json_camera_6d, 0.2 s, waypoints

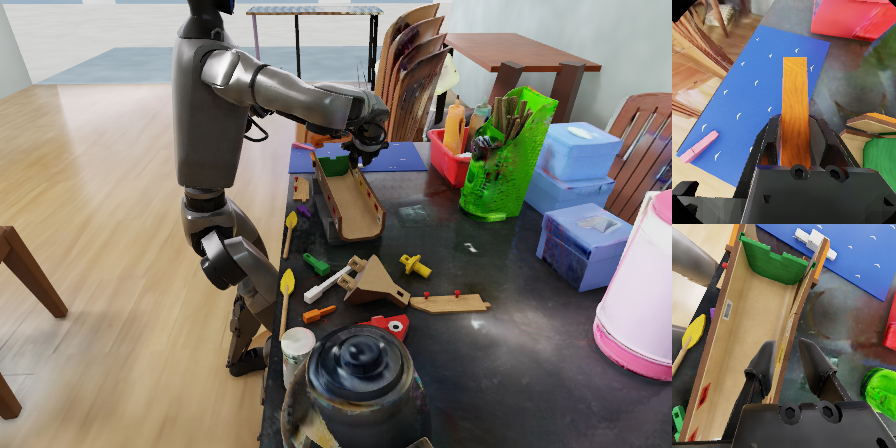R 52 -136 957, -14 44 89, 89 -33 31, 26. L 0 -247 1151, 65 43 62, 39 51 -77, 28. Camera 519, 0 -84 -54
{"right": {"position": [0.052, -0.136, 0.957], "rotation": [-0.431, -0.834, 0.345, 0.891, -0.332, 0.310], "gripper": 0.026}, "left": {"position": [0.000, -0.247, 1.151], "rotation": [0.647, -0.745, -0.159, 0.394, 0.506, -0.767], "gripper": 0.028}}

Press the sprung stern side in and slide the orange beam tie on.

{"right": {"position": [0.057, -0.139, 0.954], "rotation": [-0.349, -0.884, 0.309, 0.926, -0.276, 0.257], "gripper": 0.026}, "left": {"position": [-0.004, -0.238, 1.136], "rotation": [0.679, -0.705, -0.204, 0.292, 0.514, -0.807], "gripper": 0.000}}
